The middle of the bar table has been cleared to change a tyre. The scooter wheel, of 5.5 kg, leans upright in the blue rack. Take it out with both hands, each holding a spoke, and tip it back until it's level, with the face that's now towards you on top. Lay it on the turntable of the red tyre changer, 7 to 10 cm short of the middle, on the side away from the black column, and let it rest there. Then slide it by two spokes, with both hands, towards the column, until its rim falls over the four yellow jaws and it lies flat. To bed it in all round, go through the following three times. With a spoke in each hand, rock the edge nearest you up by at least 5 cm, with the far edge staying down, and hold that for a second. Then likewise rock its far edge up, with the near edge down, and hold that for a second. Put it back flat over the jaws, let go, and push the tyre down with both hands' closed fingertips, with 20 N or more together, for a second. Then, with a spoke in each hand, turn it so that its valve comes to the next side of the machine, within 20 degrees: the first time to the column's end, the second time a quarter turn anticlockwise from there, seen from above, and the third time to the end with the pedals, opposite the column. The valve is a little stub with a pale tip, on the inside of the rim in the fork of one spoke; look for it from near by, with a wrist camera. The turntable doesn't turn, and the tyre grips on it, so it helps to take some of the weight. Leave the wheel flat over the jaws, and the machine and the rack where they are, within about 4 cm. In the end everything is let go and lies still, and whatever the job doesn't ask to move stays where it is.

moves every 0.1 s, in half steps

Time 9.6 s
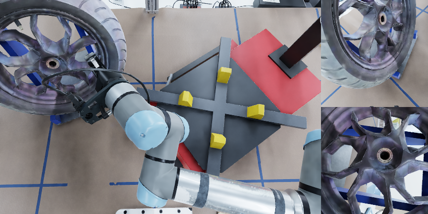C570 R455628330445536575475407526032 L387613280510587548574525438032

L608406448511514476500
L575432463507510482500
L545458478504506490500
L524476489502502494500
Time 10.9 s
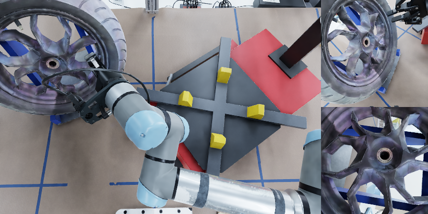C570 R455628330445536575475407526032 L398604275520583552573522436032

L470562565521500527500
L463582585527500537500
L460596602536502549500
L462602611542504557500
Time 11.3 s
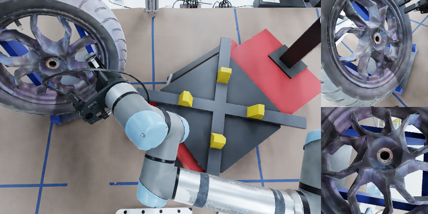C570 R455628330445536575475407526032 L394612284509579560569539439032

L470602613548508564500
L484598609552512568500
L502588600555514572500
L521574585555518572500
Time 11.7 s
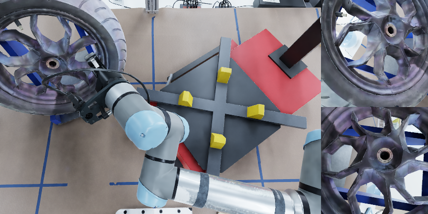C570 R455628330445536575475407526032 L391624298491565576552568448032

L538560567553518570500
L554546550548520564500
L561534534544520556500
L561524520536518547500
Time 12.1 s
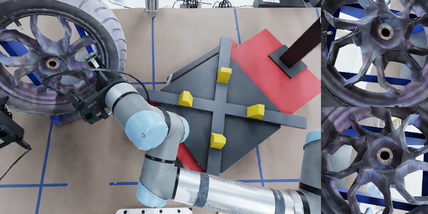C570 R455628330445536575475407526032 L396630305483544588527588461032

L550516512527514535500
L536510505517508523500
L522506503510504514500
L512504502504502508500
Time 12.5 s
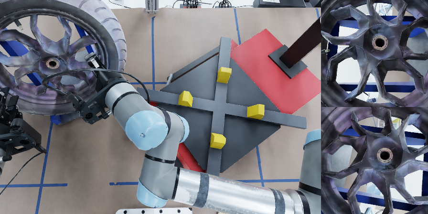C570 R455629330445536575475407526032 L401632306482534592515594468032

L506504502
L504504500
hold
hold
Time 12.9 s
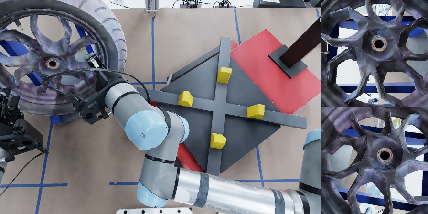C570 R455629330445536575475407526032 L402632306482533593514594469032

hold
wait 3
R498496502 L500500502500500498500
R496494506502500498500 L500502504
R493494514 L499508514502500496500
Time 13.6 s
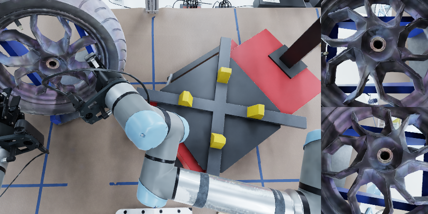C570 R454628330445536575475407526032 L402632306482534593514594469032

R487494522502500496500 L499510522
R483496529 L497514530502502496500
R481500533502502496500 L495514534
R481502533 L495516538502502496500
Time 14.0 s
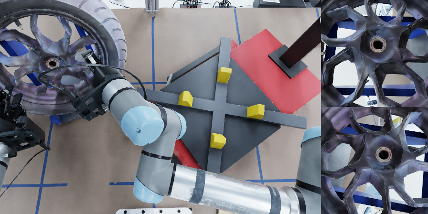C570 R453628333445537575473407526032 L402634309483533593515594469032

R479506533 L493514538
R479506533502500498500 L493514540
R479508533 L493514540
R479508533 L493514540
